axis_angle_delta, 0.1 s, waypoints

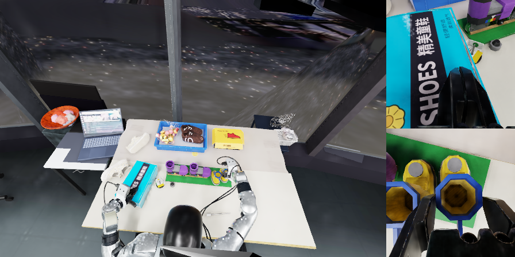R 425 -200 89, 51 15 -85, 28 -96 0, 49. L 254 291 132, 83 -35 -43, -39 -92 0, 0. Camera -85 -15 1019, 67 5 -74, 11 -99 3

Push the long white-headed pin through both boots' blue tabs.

right position: 0.0 0.0 0.0; rotation: 0.58 0.73 0.36 0.3; gripper: 4.9
left position: 0.0 -0.5 0.0
